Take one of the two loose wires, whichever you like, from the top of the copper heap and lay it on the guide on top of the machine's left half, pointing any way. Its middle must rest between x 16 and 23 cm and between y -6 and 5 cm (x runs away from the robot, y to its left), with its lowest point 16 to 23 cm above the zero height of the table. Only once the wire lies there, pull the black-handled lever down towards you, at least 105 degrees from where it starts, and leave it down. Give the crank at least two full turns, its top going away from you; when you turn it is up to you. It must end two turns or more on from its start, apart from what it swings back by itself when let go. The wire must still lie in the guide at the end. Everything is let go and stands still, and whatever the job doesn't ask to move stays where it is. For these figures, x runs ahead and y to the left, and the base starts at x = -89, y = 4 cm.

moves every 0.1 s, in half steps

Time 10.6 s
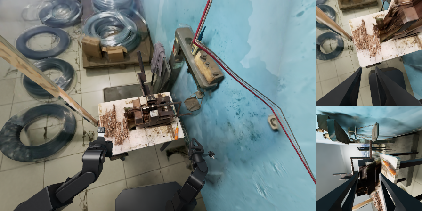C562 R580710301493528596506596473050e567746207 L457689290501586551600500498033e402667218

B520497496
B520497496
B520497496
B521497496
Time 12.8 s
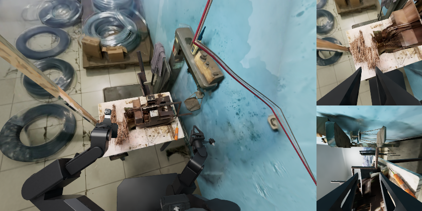C562 R584708320497525597507597476050e568746225 L460689311503586552600500495033e403667241

R499538532502502504500e509504487 L512578523486494501500
R497542534e517506488 L513588526484492498500e521508534
R503544532498500500500 L509588525484492500500e519502532
R501546532500500502500 L504578522484492502500
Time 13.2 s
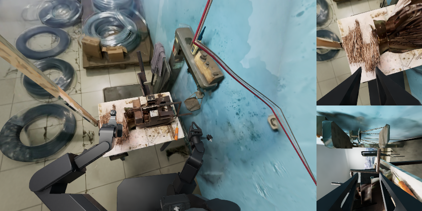C562 R583711328498519598506598481050e569747225 L463707315501591542600500499033e407670247

R505552531500504504500e523506488 L509566533490492501500
R499550532e533508489 L511576527486492501500
R503550526496500496500 L508584521484492500500e527512533
R500540516 L503560514490494501500e518498524
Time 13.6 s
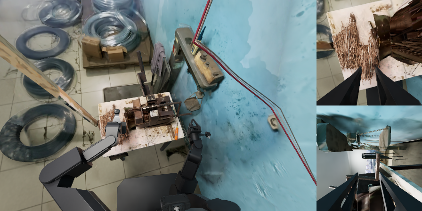C562 R585716335500516599505599484050e574747225 L466720319500594535600499503033e412673253

R495540512496498504500e531506489 L497542512492494503500
R497534512e541506490 L502526524498494502500
R505536509496500496500 L506530521496496500500
R501536506 L505534513494498499500e514500518
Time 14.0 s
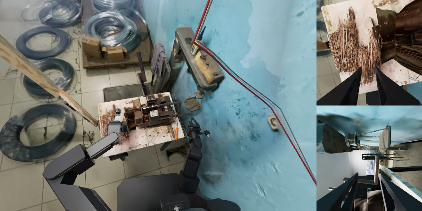C562 R585718338500514599504599486050e579748226 L467724322499594533600499506033e414674256

R492536503e527504489 L501532508494496499500e511496515
R494532501e535504490 L499526508494498503500
R500528500496498496500 L502510516
R502530500 L503514512498498500500
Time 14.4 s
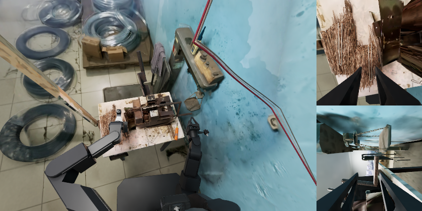C562 R585719340501513599504599487050e583748226 L467729323498595530600500506033e415674258

R496532500 L501516510
R496530500e527502491 L503520508496498500500
R498524498e527502489 L504516504
R501522494 L504512502
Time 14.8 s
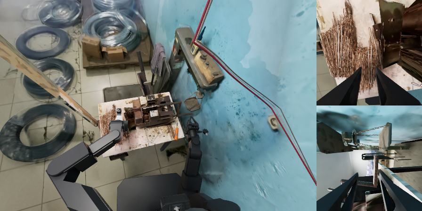C562 R584719341500513599503599487050e586748226 L467729325498595530600500507033e416674259

R501524492 L502510500
R499526492 L502512500
R499526492 L502510500
R499520494 L502508498
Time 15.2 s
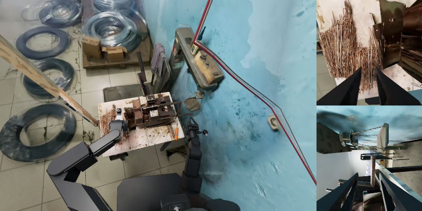C562 R585722340500514599503599486050e586748225 L467730325498595530600500508033e417674259

R500508498 L502508498
L500508498
L500506498
L500504498
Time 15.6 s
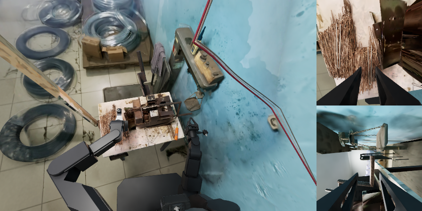C562 R585722340500515599503599485050e586748225 L467730325498596529600500508033e417675259

hold
hold
L502508500
L502514500
L502514500
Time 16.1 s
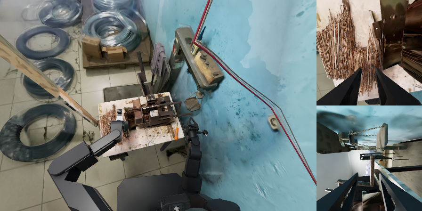C562 R585722340500515599503599485050e586748225 L467732325498596529600500507033e417675259

L502512500
L502512502
L502512500
L500512500
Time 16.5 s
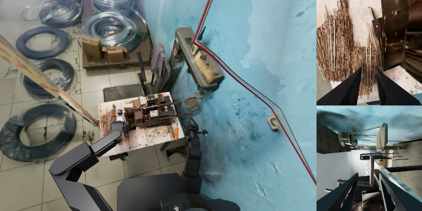C562 R584722340500515599503599485050e586748225 L468734324498596529600500507033e417677259

L498510502
L498512502
L500514502
L500514500
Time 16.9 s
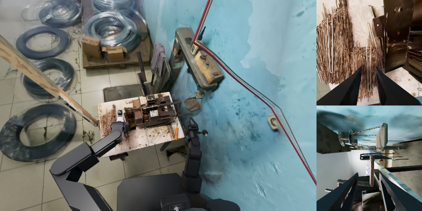C562 R584722340500515599503599485050e586748225 L468736325498596529600500507033e418678259

L500500500
L500500500
hold
hold
L500500502502500500474
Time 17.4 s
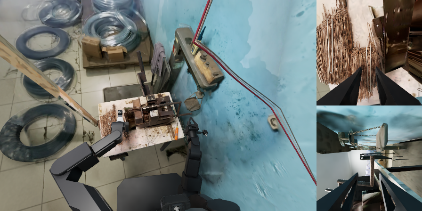C562 R584722340500515599503599485050e586748225 L468736325498595530600500507027e418678259

L500500502502500500474
L500500500500500500486
hold
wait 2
L500476500
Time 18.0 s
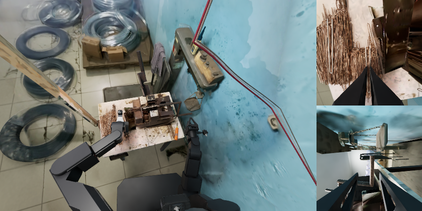C562 R584722340500515599503599485050e586748225 L468736325498596529600500507007e418677259

L500450500
L500408504
L499372510508502501500
L501358510510502501500
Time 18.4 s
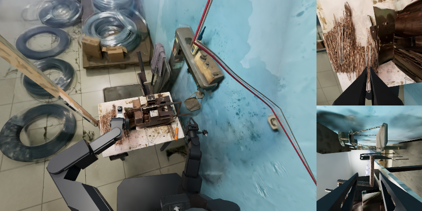C562 R584722340500515599503599485050e586748225 L469721325498596527600500508007e417669261

L494366503508502501500
L492370501506502501500e489396493
L490370499e493390489
L485408505510500505500
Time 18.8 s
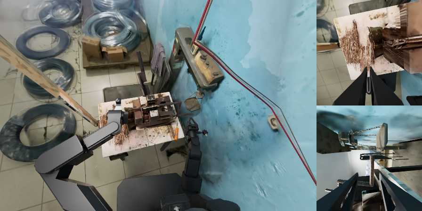C562 R584722340500515599503599485050e586748225 L469697326499596529600499507007e417653261

L488462499506498503500
L491502489
L493500491
L495498493
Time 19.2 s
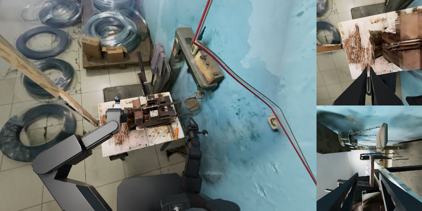C562 R584722340500515599503599485050e586748225 L469695326498596530600500507007e417650261

L495498493
L494498495
L496498498
hold
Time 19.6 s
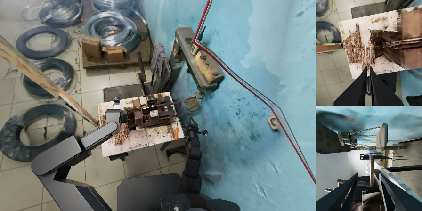C562 R584722340500515599503599485050e586748225 L468695325498596529600500508007e417649261

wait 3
L519470514
L539440530
L561438550506496501500
L568460559506492499500e572448558
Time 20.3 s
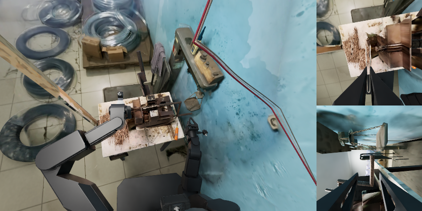C562 R584722340500515599503599485050e586748225 L476688329499596529600499509007e422644265

L554486546500492500500e564456545
L543482551504488504500
L549484553506486503500
L551496547504490502500
